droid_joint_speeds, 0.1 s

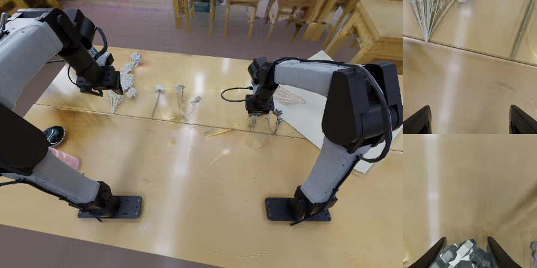R joints 16 114 80 -53 2 19, 366 -212 40, 7 -2 -100, -5 -100 2, 32. L joints 1 99 94 -76 -1 -4, 351 321 188, 16 2 -99, 10 -100 0, 65. Camera -32 2 617, 46 1 -89, 1 -100 -1

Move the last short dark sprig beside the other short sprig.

[0.00, 0.00, -0.01, 0.01, -0.01, -0.01, 1.00, 0.00, 0.00, 0.00, 0.00, 0.00, 0.00, 0.33]
